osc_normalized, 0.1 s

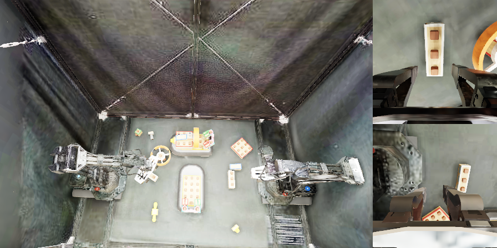R 0 -332 206, -1 3 -100, -5 100 3, 27. L 36 227 64, 0 0 -100, 86 -51 0, 52. Camera -219 19 1228, 44 2 -90, 3 -100 0

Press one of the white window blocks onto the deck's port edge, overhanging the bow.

[-0.001, -0.003, 0.000, 0.000, 0.000, 0.000, -0.06, 0.000, 0.000, 0.000, 0.000, 0.000, 0.000, -1.00]
